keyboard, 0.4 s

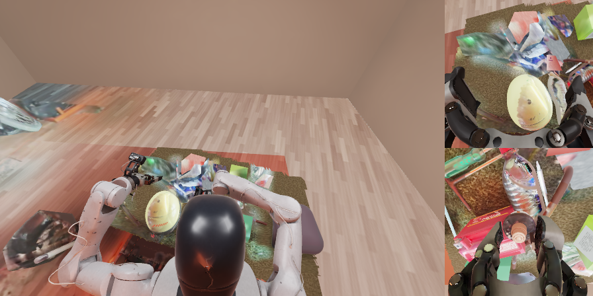R -28 992 476, -17 98 2, 11 0 99, 44. L -346 758 521, 26 57 78, 95 2 -32, 121. Camera 1146, 2 73 68, 100 -2 0

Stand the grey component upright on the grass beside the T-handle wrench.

R> a17 f10 s49 q12 x44
